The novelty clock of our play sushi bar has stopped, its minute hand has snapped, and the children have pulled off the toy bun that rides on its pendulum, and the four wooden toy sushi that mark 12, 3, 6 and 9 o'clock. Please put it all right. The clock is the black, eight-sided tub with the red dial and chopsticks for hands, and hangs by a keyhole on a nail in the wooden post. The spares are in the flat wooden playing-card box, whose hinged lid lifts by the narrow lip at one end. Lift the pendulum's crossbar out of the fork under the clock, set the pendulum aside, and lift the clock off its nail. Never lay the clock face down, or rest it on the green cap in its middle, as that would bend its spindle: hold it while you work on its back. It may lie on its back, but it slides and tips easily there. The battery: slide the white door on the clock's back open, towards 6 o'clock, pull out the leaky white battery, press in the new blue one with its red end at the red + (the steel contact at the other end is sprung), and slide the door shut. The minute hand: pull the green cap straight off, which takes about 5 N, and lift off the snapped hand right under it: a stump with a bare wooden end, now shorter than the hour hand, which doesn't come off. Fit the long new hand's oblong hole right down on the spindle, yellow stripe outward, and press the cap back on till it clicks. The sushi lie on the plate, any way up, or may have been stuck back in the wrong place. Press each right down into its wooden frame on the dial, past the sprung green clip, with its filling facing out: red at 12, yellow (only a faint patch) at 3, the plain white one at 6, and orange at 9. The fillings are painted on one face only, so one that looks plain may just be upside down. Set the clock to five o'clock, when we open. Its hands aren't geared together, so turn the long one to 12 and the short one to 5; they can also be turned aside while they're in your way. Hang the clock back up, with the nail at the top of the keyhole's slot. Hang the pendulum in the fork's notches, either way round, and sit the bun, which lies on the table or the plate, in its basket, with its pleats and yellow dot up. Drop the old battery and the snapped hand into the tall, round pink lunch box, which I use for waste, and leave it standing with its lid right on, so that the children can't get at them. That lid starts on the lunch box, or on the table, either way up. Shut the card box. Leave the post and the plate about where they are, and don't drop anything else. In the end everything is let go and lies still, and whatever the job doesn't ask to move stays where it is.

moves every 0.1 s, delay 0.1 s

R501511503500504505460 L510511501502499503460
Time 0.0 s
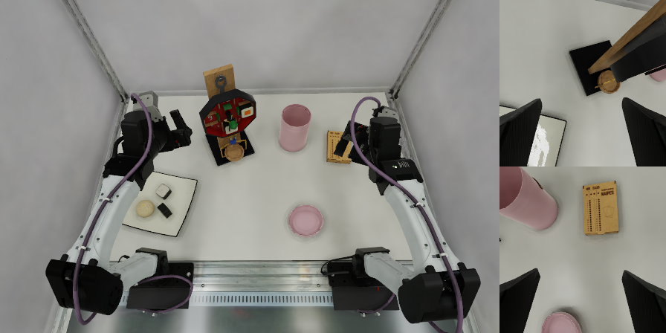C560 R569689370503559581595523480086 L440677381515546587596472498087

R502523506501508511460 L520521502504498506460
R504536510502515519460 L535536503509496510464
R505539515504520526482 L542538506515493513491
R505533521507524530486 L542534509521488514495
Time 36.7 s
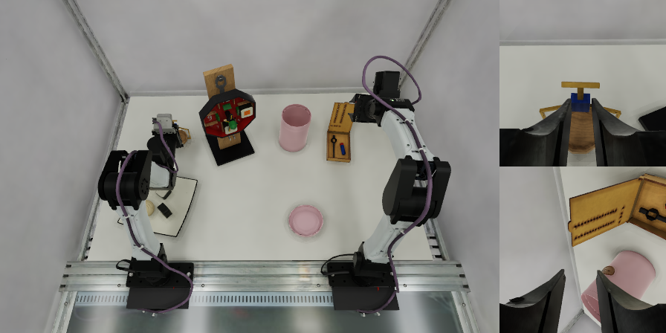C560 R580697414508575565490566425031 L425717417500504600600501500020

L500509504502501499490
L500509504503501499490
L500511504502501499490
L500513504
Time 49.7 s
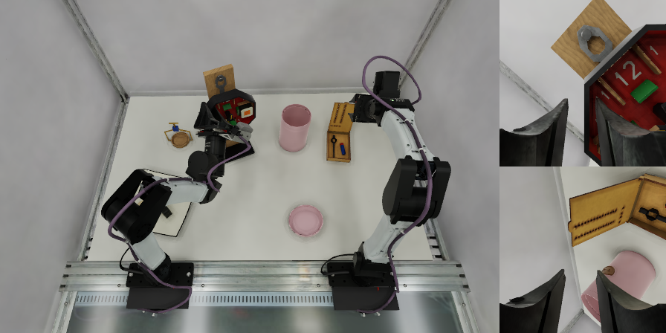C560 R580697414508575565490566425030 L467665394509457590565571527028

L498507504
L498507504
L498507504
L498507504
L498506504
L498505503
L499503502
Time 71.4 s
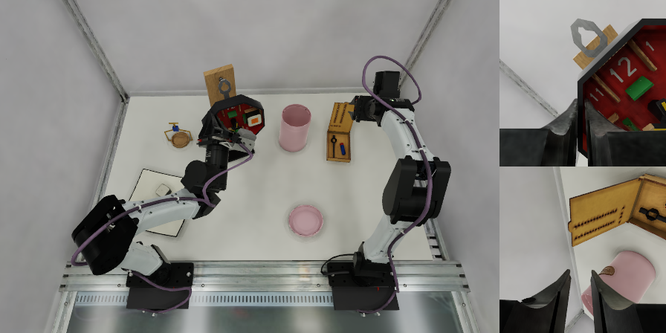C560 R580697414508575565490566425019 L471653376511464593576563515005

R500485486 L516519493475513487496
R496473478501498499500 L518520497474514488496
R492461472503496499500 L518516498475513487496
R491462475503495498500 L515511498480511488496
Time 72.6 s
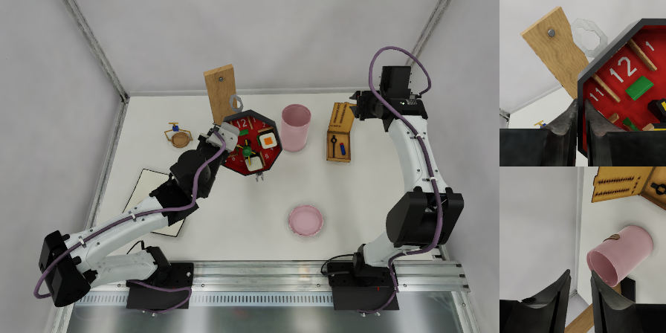C560 R571674402502566575506575434019 L477658368533499594588535469005

R477459481510486495500 L506496501488506487496
R476460480510485494500 L507497500487507486496
R472460477511484493500 L507497500486508485496
R469456475513482492500 L507496499485508483496
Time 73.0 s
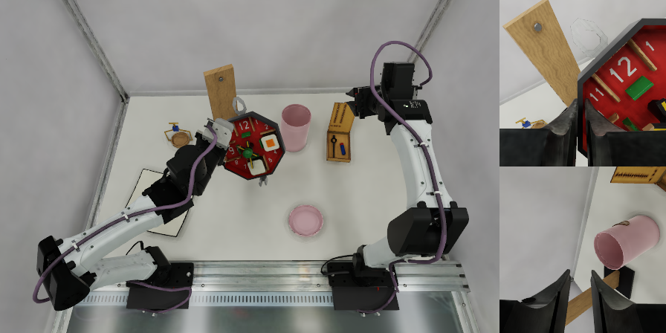C560 R565664397497560580517579441019 L478659368539505592589525461005

R468454473515482492500 L509495498484509482496
R472457475514483493500 L509495499485509483496
R471458475515483493500 L509496499484509483496
R471459475516483492500 L509496498483510482496
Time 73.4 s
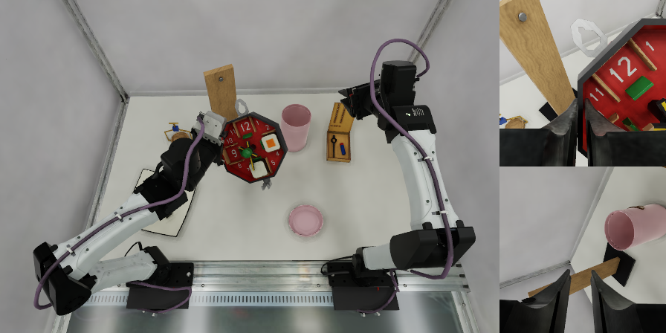C560 R558655391490552585528583452019 L479660367546510588588511453005

R474464478515484493500 L509495498484509483496
R472461476518483493500 L510494498484510482496
R472460475520483493500 L511494497483510481496
R475466479518485494500 L510493498485509483496
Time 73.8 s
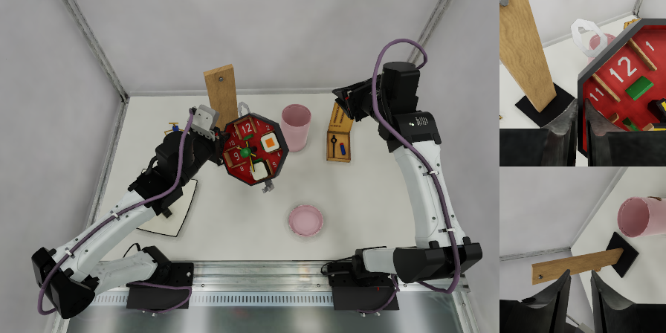C560 R550645384480541589540586469019 L481661366556516582583491445005

R475469477518485494500 L510494498484509483496
R477476480516486494500 L511494499485509484496
R477481482515486494500 L511495500485509485496
R481485487512489495500 L510495501487507487496
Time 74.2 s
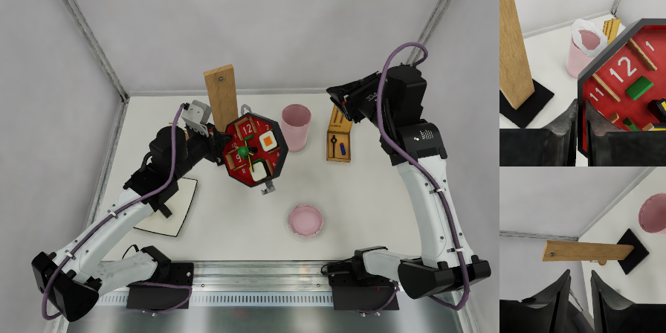C560 R544637377471530591547587486019 L481661365563517575577476441005

R484486488512490496500 L510496502488506489496
R486488489511491497500 L509498503488506490496
R486489488510491497500 L508499505488505491496
R487488489510492498500 L507499506489504492496
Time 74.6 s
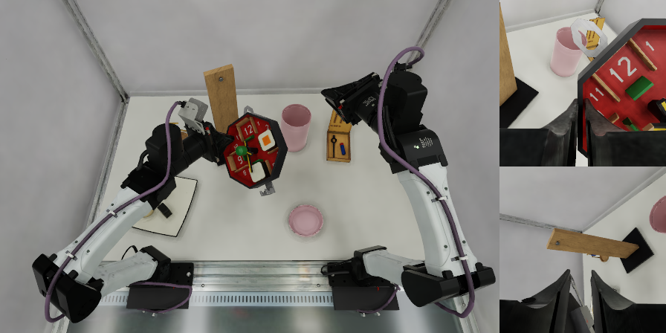C560 R541635374466524591550586496019 L483661364569517570571466438005

R488488490510493498500 L507498506490503492496
R488490491509493498500 L507497506490503492496
R489491491508493498500 L506497507491503492496
R489490492508493498500 L506498508491502493496
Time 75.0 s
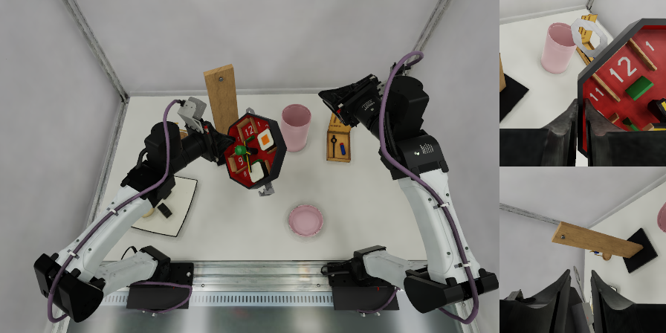C560 R539633372462520590551586503019 L483661363572518567568460438005

R491492493507494498500 L506497508492502494496
R492494495506495498500 L506496508493501495496
R493496496505496499500 L505496509494500495496
R494496498504496499500 L503495509495499496496
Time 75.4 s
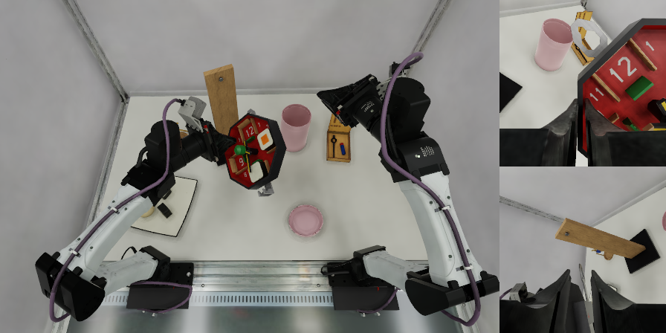C560 R538632370461518590552585506019 L484662363574519565566457438005

R494497498504497499500 L503495510495499496496
R495496498504497499500 L503495510496499496496
R495496498504497499500 L503495510496499496496
R495496498504497499500 L503495510496499496496
R495496498504497499500 L503495510496499496496
R495496498504497499500 L503495510496499496496
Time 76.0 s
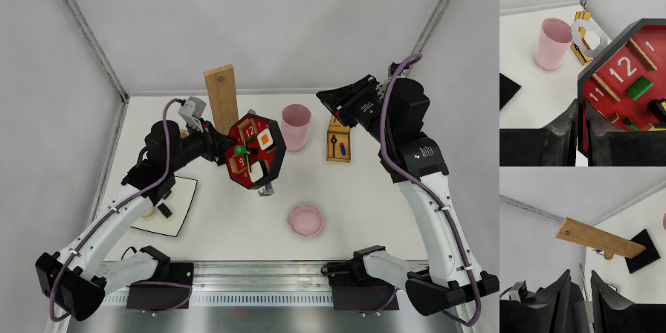C560 R538632370460517590552585507019 L484662363574519565565456438005

R495496498503497500500 L503495509496499497496
R495496498503497500500 L502494505498500497496
R496497498503497500500 L501495501
R496498498503498500500 L500497499
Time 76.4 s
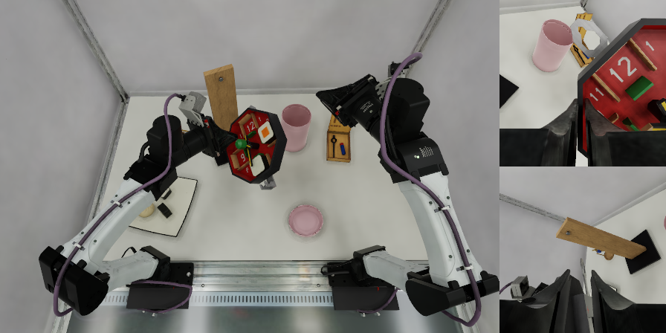C560 R537632370460517590552585508019 L485661366573519565565453440005

R497498498502498500500 L500498499
R497498498502498500500 L500498499
R497497498502498500500
R497497498502498499500
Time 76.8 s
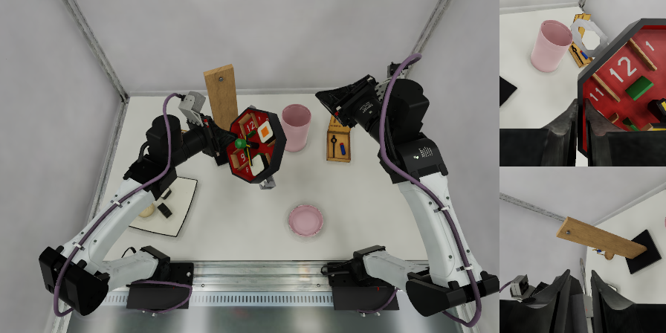C560 R537632370459516590552585508019 L485661366574518565564452440005

R497497499502498500500
R497497499502498500500
R497497498
R497497499
R489492487509494498500 L502501499495503495496
R481487476516489497500 L504502499490507490496
R475484465522485496500 L507505499485511486496
R475480461526484496500 L510509499482513484496
R476481461529485497500 L513512496480515483496
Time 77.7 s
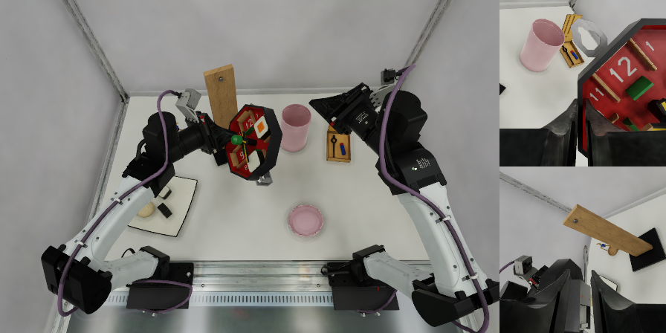C560 R531631362450506586553581525019 L485660367579516559555440442005

R477486462529485498500 L514514493480517482496
R478495461530486499500 L513516492479517482496
R481498460530487500500 L512521492478517482496
R484504460530489501500 L511524493477516484496
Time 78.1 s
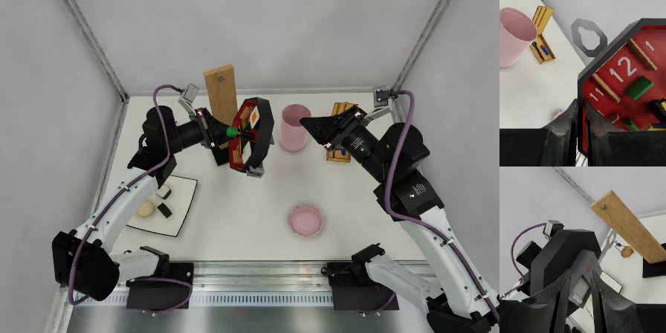C560 R524632349437488577548571551019 L488660368588508546535423446005

R489507461529491503500 L510524493478515485496
R494504468525494504500 L508521493482513488496
R498513476518497503500 L507520493483511489496
R502518481512500503500 L506519493483510490496
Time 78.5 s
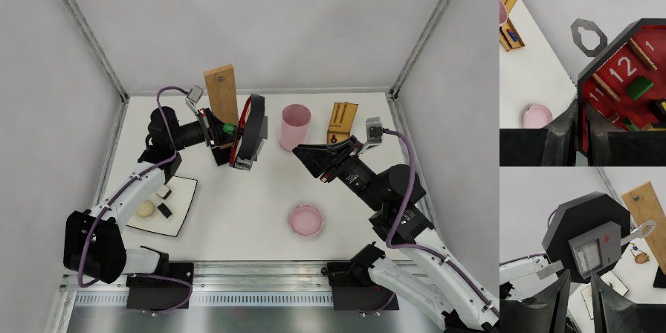C560 R521638337429471564540558571019 L490663367594500534516412455005

R504526482508502502500 L506521495483510490496
R493521494505503502500 L507524497480511489496
R483511507504504502500 L507527498478511488496
R483502515503505501500 L505525498481508491496
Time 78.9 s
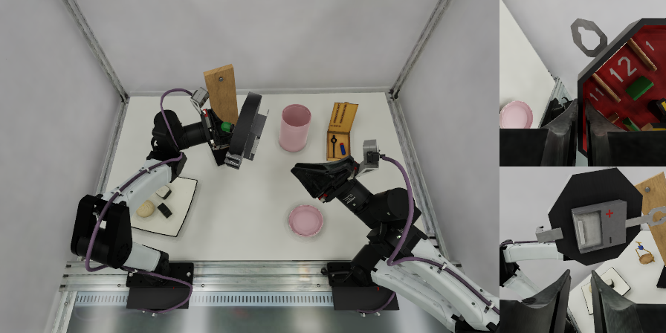C560 R520645331428466560537554575019 L492664366597493524502408462005

R489501516502505501500 L505522497481507491496
R498500510501504501500 L506517496482507489496
R502496504502503502500 L508517494483506490496
R502497503501502501500 L511521493483505493496
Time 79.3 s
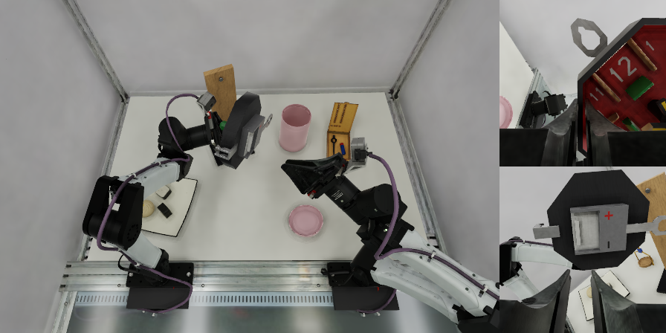C560 R516646334429466561539554575019 L493666366598485515489404473005

R502499503 L510519492486502496496
R501500503 L511514492489500498496
R501500503 L510515494491498500496
R501500503 L510519498490497501496
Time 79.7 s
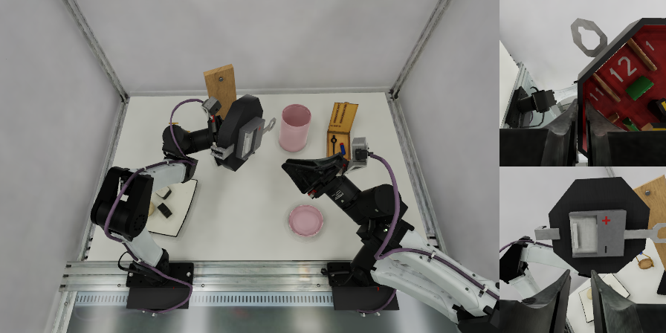C560 R516645334429465561539554575019 L495667363597480510482404479005

R501500503 L510520500489496502496
R501500503 L510520500489495502496
R501500503 L510520501489494502496
R501500503 L510520502490494502496
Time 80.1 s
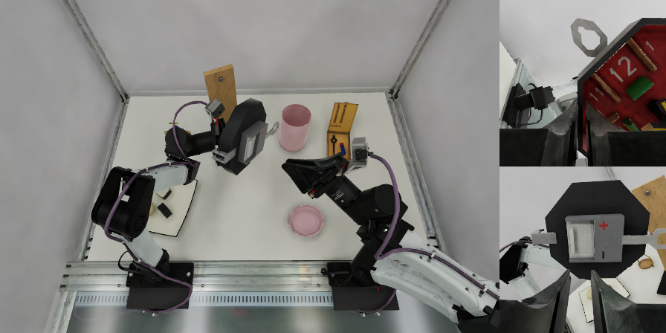C560 R516645334429465561539554575019 L497668360598480508482404480005

R501500502 L510518502491493502496
L509517503491493502496
R501500502 L508517504491492502496
R501500502 L506516506492492502496
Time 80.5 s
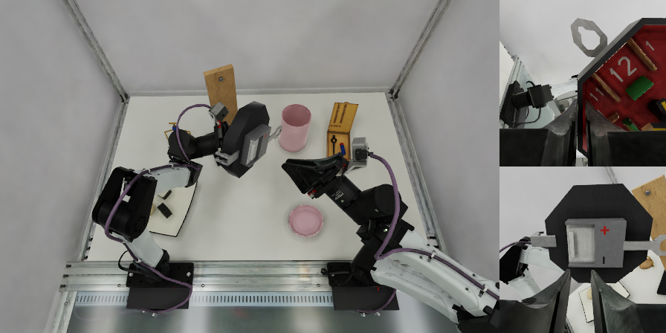C560 R516645334429465561539554575019 L499669359598480507481403482005

R501500502 L504515507492492502496
R501500502 L504515507492492502496
R501500503 L504515507492493502496
R501500503 L504515506492493502496
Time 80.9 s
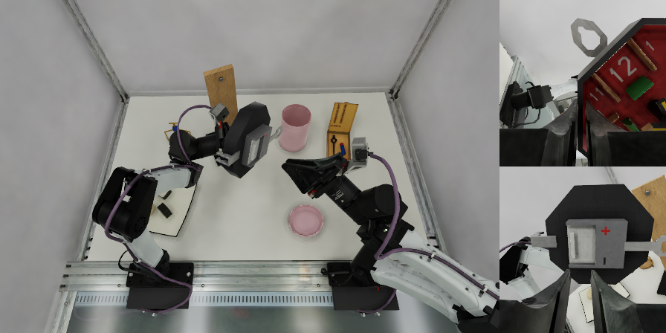C560 R516645334429465561539554575019 L499669359598480508481403482005

R501500502 L504515506492493502496
L504515506492493502496
L504515506492493502496
L504515506492493502496
L504515506493493502496
L503513506493493502496
L502508507495494502496
L501504507497495501496
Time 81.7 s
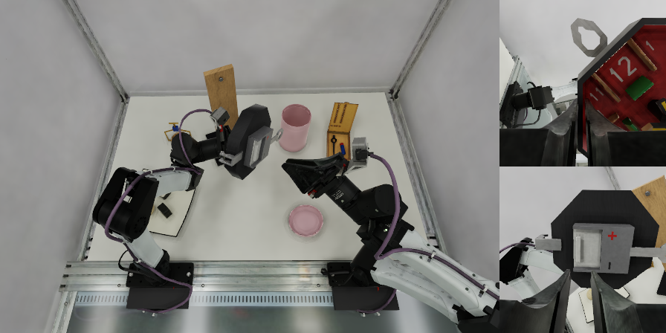C560 R516645334429465562539553575019 L500672359598481511483403486005

L501503505497496501496
L501502504498496501496
L501502504498497501496
L501502504498497501496
L501502504498497501496
L501502503498497501496
L501502504498497501496
L501502504498497501496
L501502503498497501496
L501502503498497501496
L501502504497497501496
L501502504497497501496
L501502503497497501496
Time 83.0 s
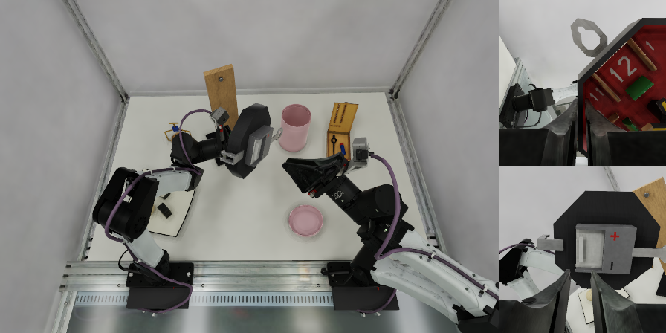C560 R516645334430465562539553575019 L500673360598481512483402486005

L501502503498497501496
L501502503498497501496
L501502503498497501496
L501502503498497501496
L501502503498497501496
L500501503498497501496
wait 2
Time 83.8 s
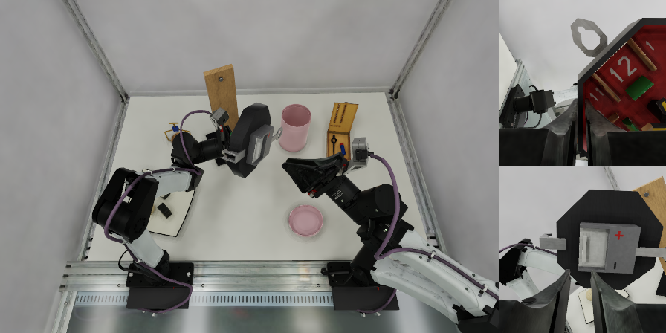C560 R516645334430465562539553575019 L500673361597483515485402488005

hold
hold
hold
hold
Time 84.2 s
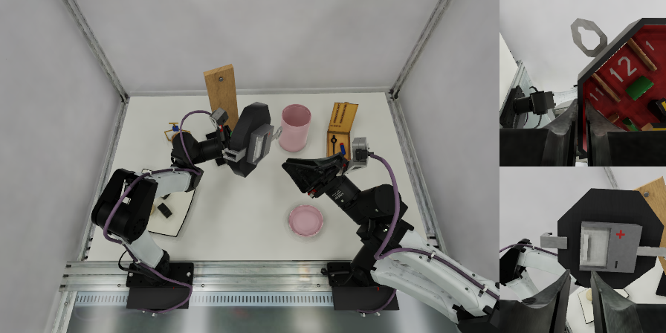C560 R516645334430465562539553575019 L500673361597483516485402488005

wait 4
R490501506
R482502511498499500500
R481501512
R482498511
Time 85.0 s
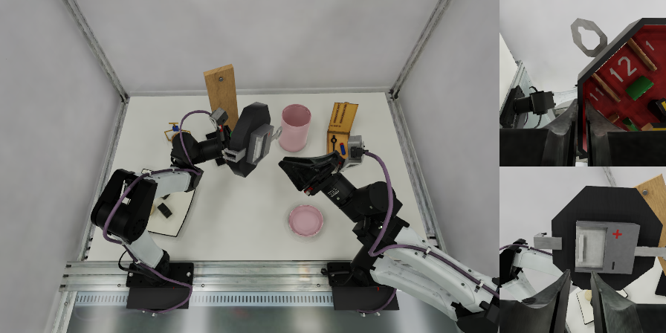C560 R512649338429470563542555573019 L500673361597483516485402488005

R487487505501499504500
R489478501502499506500
R490477499502498507500
R494475497503498507500
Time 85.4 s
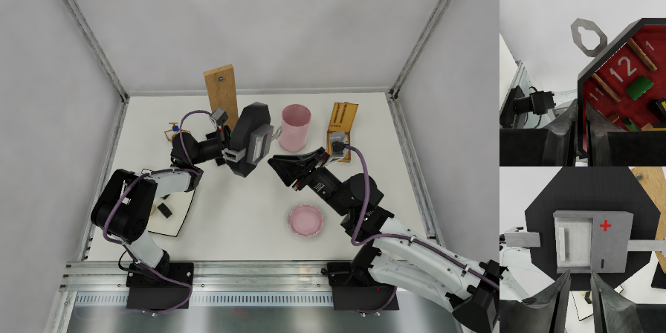C560 R507653342428474565543556571019 L500673361597483516485402488005

R495475496504498507500
R495474495504498507500
R493475496503498507500
R491476496503498506500
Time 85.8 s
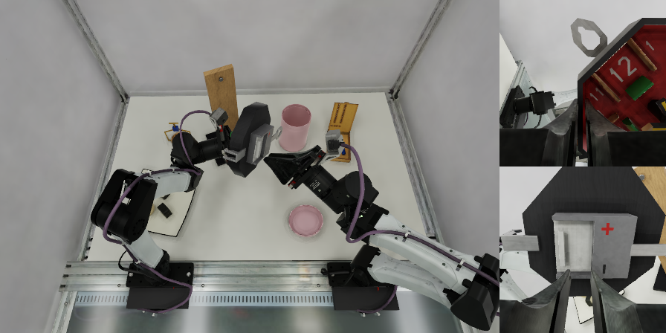C560 R506652343428473564543556571019 L500673361597483516485402488005

R492476496503498506500
R495476494503499506500
R499475494503499506500
R500476493503499506500
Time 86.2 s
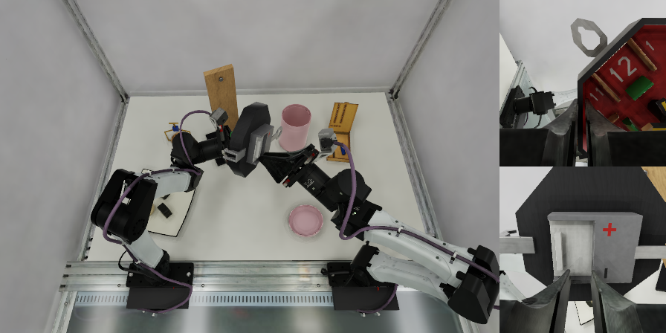C560 R503653344428474564543556571019 L500673361597483516485402488005

R502475493504499506500
R502476493504499506500
R501476493503499506500
R501476493503498505500
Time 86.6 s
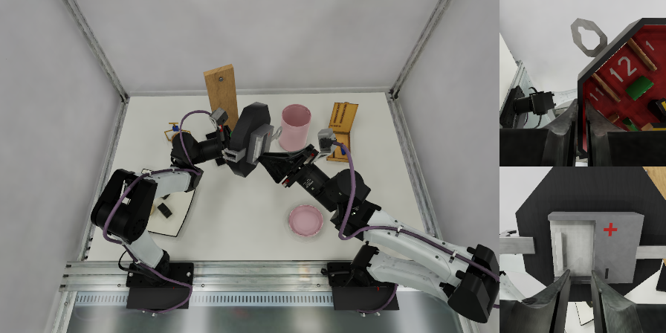C560 R503653344428473564543556571019 L500673361597483516485402487005

R501477493503498505500
R501477493503498505500
R501478493503498505500
R501478493503498505500
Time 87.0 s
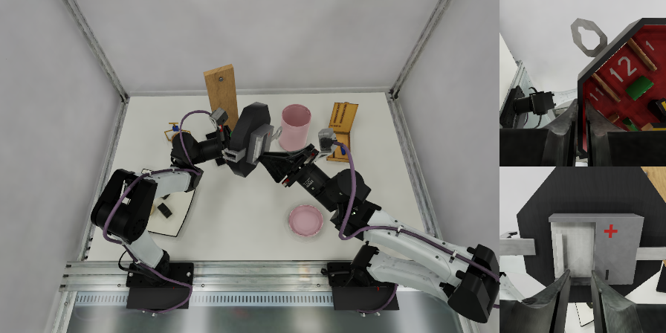C560 R503653344428473565543556571019 L500673361597483516485402487005

R501478493503498505500
R501478493503498505500
R501478493503498505500
R501480493503498505500
R500486494502498503500
R500493495
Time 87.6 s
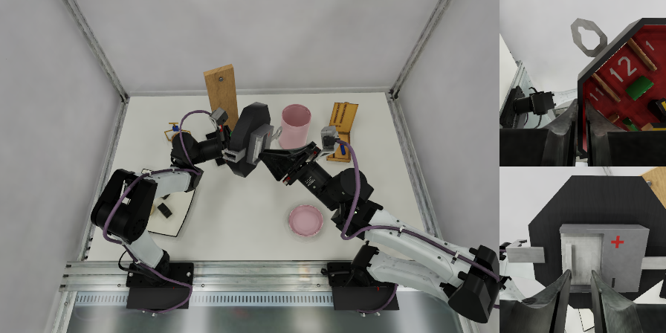C560 R503648343429469563541556572019 L500673361597483516485402487005

R499498497
R498499497
R498499497
R499499497
R498500497
R498500497
R498500497
R498500497
R498500497
R498500497
R499500497
R496499498
R493498499500499501500
R493498499
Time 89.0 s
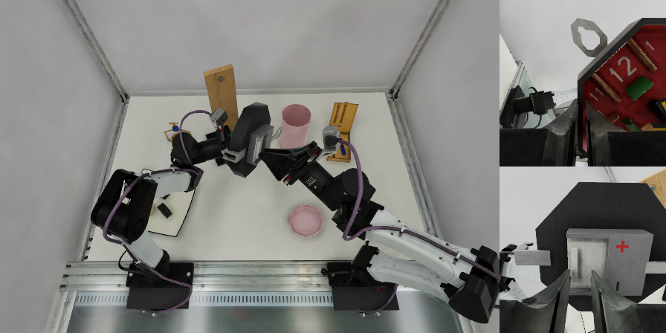C560 R503647343429468563539556573019 L500673361597483515485402487005

R492498501
R493497503501500502500
R494497503
R496498503
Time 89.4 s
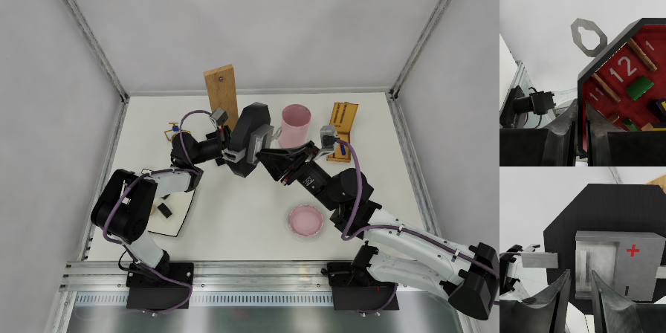C560 R501646342428467561538556574019 L500673361597483515485402487005

R498499501
hold
hold
hold
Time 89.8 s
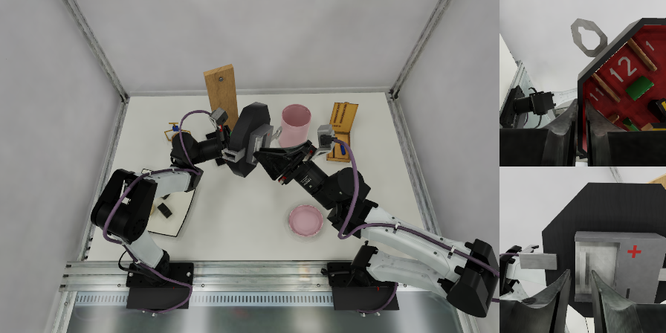C560 R500646343428466561537556574019 L500673361597483516485402487005

R499501502
R500501502
R500501502
R500501501
R499501501
R499502501
R500502502
R500501501
R498499498
R496497495
R495494492
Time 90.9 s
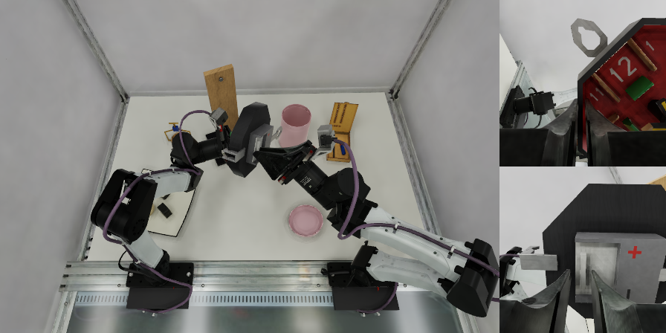C560 R500646343429466562537556574019 L500673361597483516485402487005

R494493490
R494494490
R495495490
R495495490500501497500
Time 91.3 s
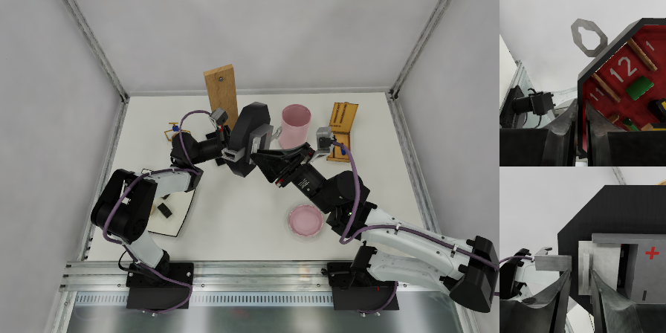C560 R498643339429465561536557574019 L500673361597483516485402488005

R495496491500501497500
R495495491500501497500
R495495491500501497500
R495495491500501497500
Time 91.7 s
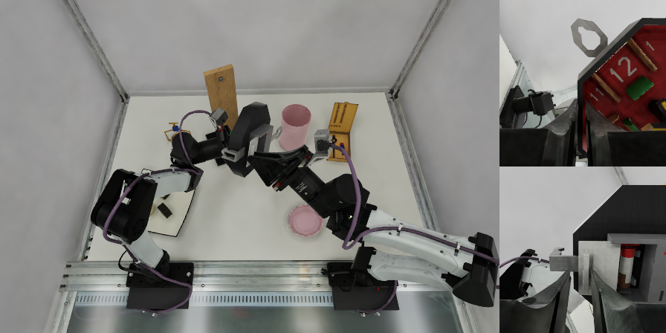C560 R497641336430465562536557574019 L500673361597483515485402488005

R495495491500501497500
R497498494500501497500
R498498496
R498498497 L500502501
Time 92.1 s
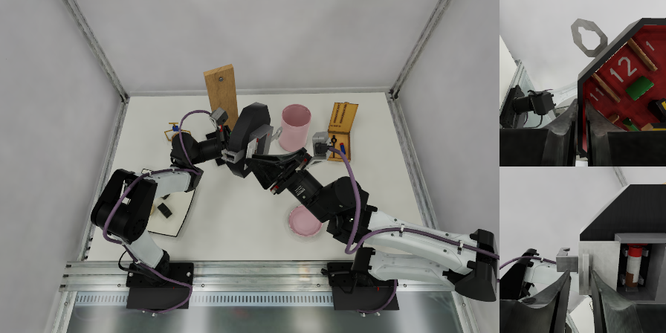C560 R496640334430467564539557572019 L500673360597482515484402487005

R498498497 L500502502
R498498497 L500502502
R498498497 L500502502
R498498497 L500502502
R498498497 L500502502
R498498497 L500502502
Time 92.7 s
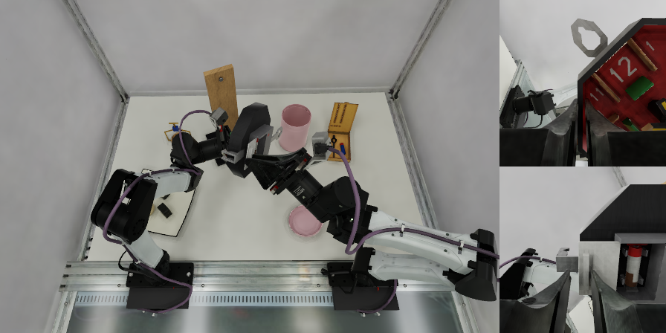C560 R496640334430467564540556572019 L500673360597482515484402487005

R498498497 L500501501
R499498497 L500501501
R499498497
R499498497 L500501501
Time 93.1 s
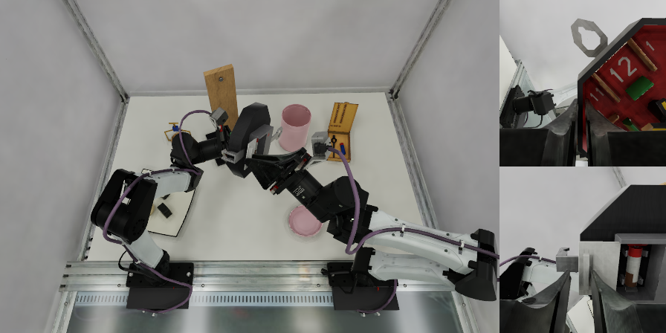C560 R496640334430468564540556573019 L500673360597482515484402487005

R511502496 L500502501
R523506494 L500502501
R528512499501499500500 L500501501
R530517505 L499501503
R523526517499500498500 L498500503497499499496
R512537523496500495500 L498499503497499499496
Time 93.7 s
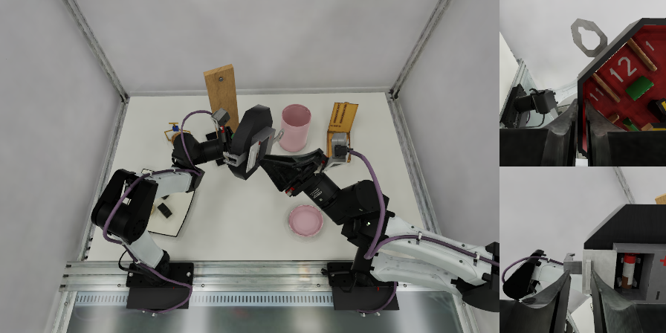C560 R505636332431461561536554576019 L501673359598483513485402485005

R505542524495499493500 L498499503497499499496
R501536516495499494500 L498499503
R501527514496499496500 L498499503497499499496
R501521514497500498500 L498499503497499499496
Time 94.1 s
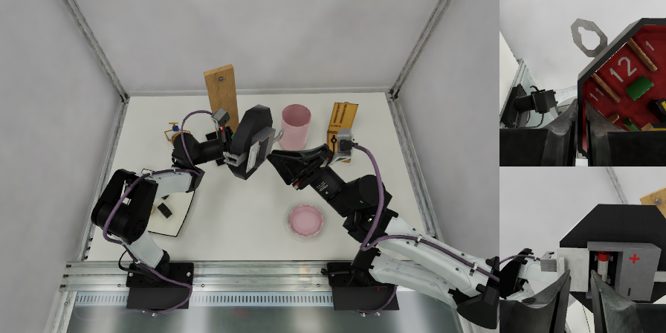C560 R507641337429464561537554576019 L501673359598483513485402485005

R503518517 L498499503497499499496
R500519517497502499500 L498499503
R497520515497502499500 L498499503497499499496
R495519513497502499500 L498499503
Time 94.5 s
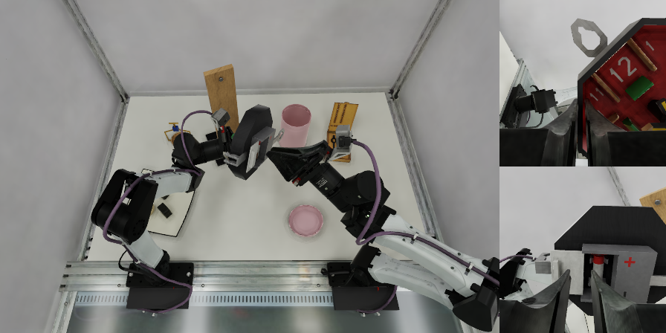C560 R507641340429463560537554576019 L501673359598483514485402485005

R496519514497502498500 L498499502
R498518513497503498500 L498499502
R501516511497503499500 L498500502
R503514509497503499500 L498500501
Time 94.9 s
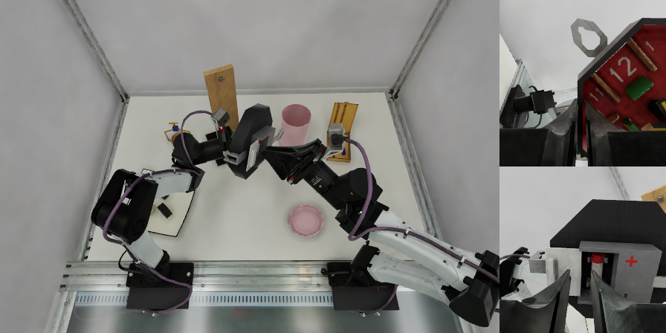C560 R504643341428464560537554576019 L501673360597483514485402487005

R505513508497503499500 L498500501
R504514509497503499500 L498500501
R505513508497503499500 L498500501
R505513508497503499500 L498500501
R505514509497504499500 L498500501
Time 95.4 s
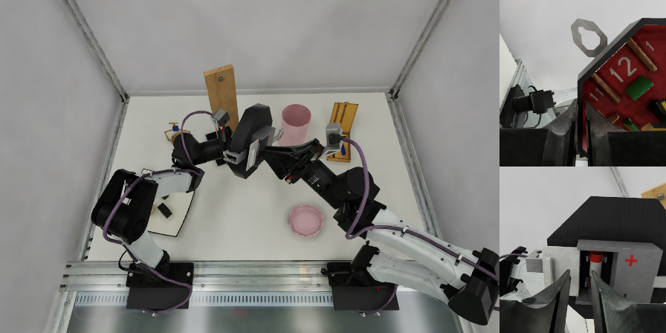C560 R504643342428465560536554576019 L501673360597483514485402487005

R505514509497504499500
R505514509497504499500
R505514509497504499500
R505515509497504499500
R504515508497503498500
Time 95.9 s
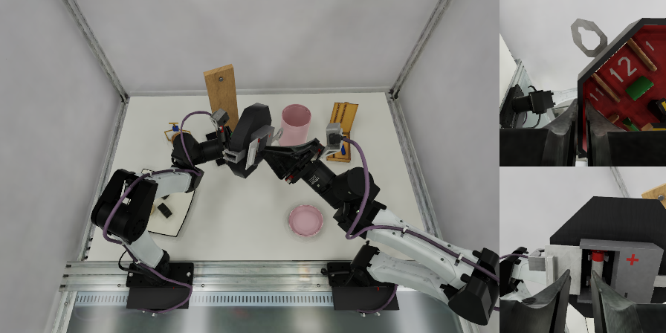C560 R504644342428464560536554576019 L500673360597483515485402488005

R504513507497503498500
R503508506498502499500
R503508505498502499500
R503508505498502499500
